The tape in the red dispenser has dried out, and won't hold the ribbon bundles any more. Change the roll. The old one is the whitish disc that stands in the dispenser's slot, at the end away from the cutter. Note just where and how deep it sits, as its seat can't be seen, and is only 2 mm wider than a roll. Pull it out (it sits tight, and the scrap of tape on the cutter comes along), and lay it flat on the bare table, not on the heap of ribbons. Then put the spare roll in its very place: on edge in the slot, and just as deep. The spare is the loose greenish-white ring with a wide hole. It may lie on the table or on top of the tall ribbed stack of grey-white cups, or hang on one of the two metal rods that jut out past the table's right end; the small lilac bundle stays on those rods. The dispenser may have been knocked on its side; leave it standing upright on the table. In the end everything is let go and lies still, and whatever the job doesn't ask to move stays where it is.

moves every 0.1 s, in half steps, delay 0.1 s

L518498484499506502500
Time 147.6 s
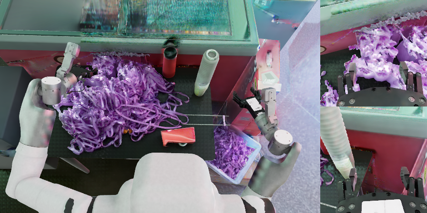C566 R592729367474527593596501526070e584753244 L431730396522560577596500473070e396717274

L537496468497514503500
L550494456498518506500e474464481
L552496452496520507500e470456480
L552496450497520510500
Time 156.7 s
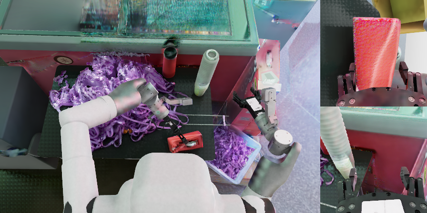C566 R592729367474527593596501526070e584753244 L535768327563553443513421440069e438697320

L497498513
L494498523
L490500531
L490502531
L490502531
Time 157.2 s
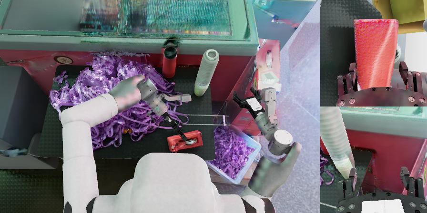C566 R592729367474527593596501526070e584753244 L533767331563553443512421440070e440697321

L490504531
L489486535
L488468537
L490446534
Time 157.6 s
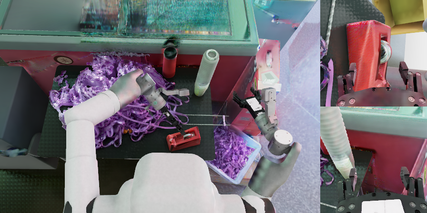C566 R592729367474527593596501526070e584753244 L531763338563552443512421440070e443694322

L494436526
L496446517
L497458513
L495464509
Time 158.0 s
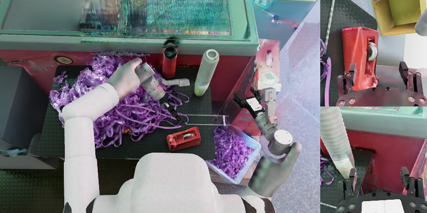C566 R592729367474527593596501526070e584753244 L530752342563553443512421440070e443688323

L499478504509500502500
L501492496516500503500
R496478502497496497500 L507496485525500505500e462466492
R491456505494492498500 L508496481532500506500e456462490
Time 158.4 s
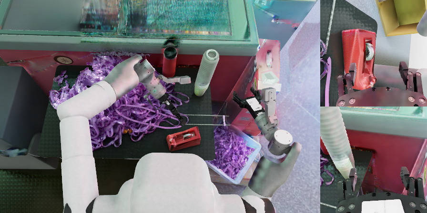C566 R592729367474529592596502527070e587752246 L531750343563560450515428432070e439684322

R487432510497490495500 L505494478529502506500
R487424510495488493500e576468555 L505494481525500505500
R485424509494488492500e579460558 L507496485523500504500
R487426513494488492500 L507496482523502504500
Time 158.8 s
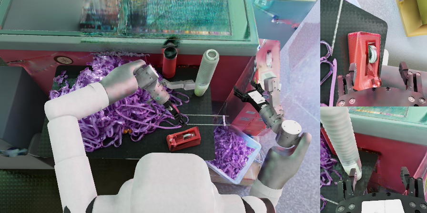C566 R589717368468534589594501534070e597748253 L533749340560570462517442420070e433679320

R480426515492486494500 L506496484523500504500
R482424516492486494500 L506494484523500504500
R494456511491492492500e619390492 L503496490514502501500e491482495
R486458520488492490500e595388517 L505496488514502501500e495482496
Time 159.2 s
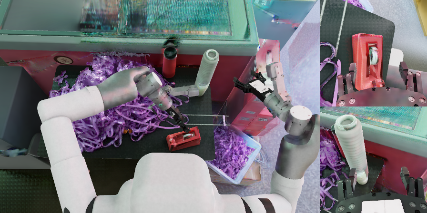C566 R584703371460538583590501543070e617732261 L535748337559577474518457412070e429677318

R476454529489490488500 L503502490519500505500
R468446533490488490500 L507498482522500505500
R483464520495492493500 L503498490514500501500
R481472526497494495500 L503498490514502501500
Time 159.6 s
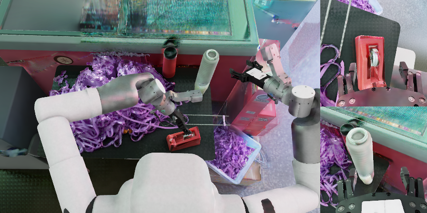C566 R579695376457546577587499549070e629713269 L536748335557581484519469407070e427674318

R460476539494490495500e508436553 L504500493520500504500
R450470544492488494500e503422565 L508496484523500504500
R476474529497494495500 L505496488513500503500
R476480526495494496500 L503496487512502502500
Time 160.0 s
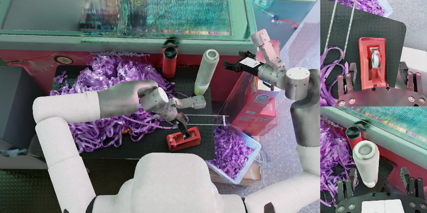C566 R571691383453551572583499555070e630702278 L537748333555584495520481404070e427673317

R467486530494492498500 L502498494516500503500
R465484530495492496500 L505498488513502503500
R474486525497494497500 L505500491512500502500
R479488519497494497500 L505500491510500500500
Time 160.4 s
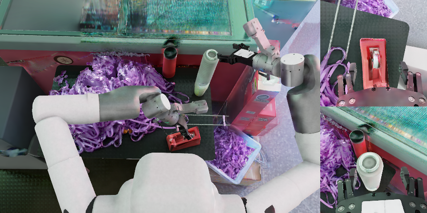C566 R566689387451554568581500559070e628697284 L537748333553584503521491403070e427672317

R487494513 L502500491
R490494510 L501500496504500501500
R490496510498498499500e503468503 L501500498506500502500
R490496510e503462503 L502500494506502502500
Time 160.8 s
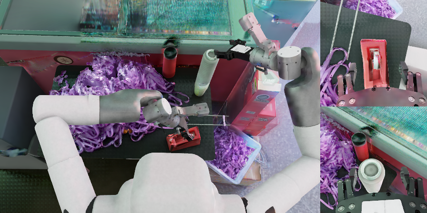C566 R562688390448556565579501562070e627692288 L538748332553585507521495402070e427672317

R498494512500500497500 L502500494
R494494511498498499500 L502500494504500501500
R488496511 L503500497507500501500
R492498506e502472501 L501500496
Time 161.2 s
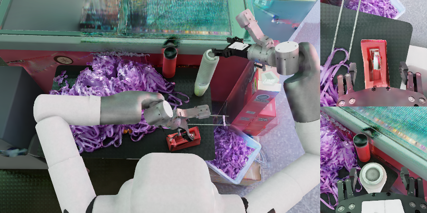C566 R561687392449557564578500562070e627688289 L538748331552585510521499402070e428672317

R496500502e504474495
R507498504
R503498503
hold
